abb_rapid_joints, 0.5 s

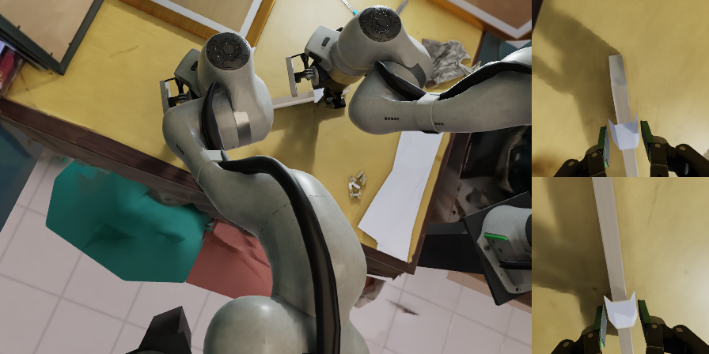R joints 43 30 -6 -114 5 143 -50, 491 -118 43, 0 -1 -100, 100 -10 0, 42. L joints -82 47 53 -110 -50 130 -85, 514 143 42, 0 0 -100, 99 -10 0, 42. Camera 264 288 1014, 7 -21 -98, -34 -93 17
T_ROB_R: MoveAbsJ [42.7,29.6,-6.4,-114.2,5.1,143.4,-50.4], vmax, fine, tool0;
T_ROB_R: g_MoveTo 41.8;
T_ROB_L: MoveAbsJ [-81.6,47.2,53.0,-109.8,-49.9,130.0,-85.2], vmax, fine, tool0;
T_ROB_L: g_MoveTo 42.1;

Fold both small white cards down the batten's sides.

T_ROB_R: MoveAbsJ [42.3,30.8,-6.1,-113.7,5.4,144.2,-50.7], vmax, fine, tool0;
T_ROB_R: g_MoveTo 42.6;
T_ROB_L: MoveAbsJ [-80.7,48.3,52.1,-109.2,-50.8,130.5,-84.7], vmax, fine, tool0;
T_ROB_L: g_MoveTo 42.6;
